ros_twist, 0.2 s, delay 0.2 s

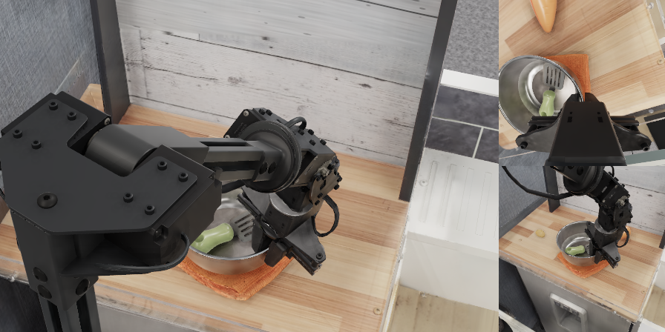R 257 -39 55, 9 18 -98, -45 -87 -20, 7. Camera -170 -163 684, 62 21 -76, 32 -95 0

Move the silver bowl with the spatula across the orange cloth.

twist: {linear: {x: -0.001, y: -0.003, z: -0.003}, angular: {x: 0.00, y: -0.02, z: 0.01}}
gripper: {position: 0.030}
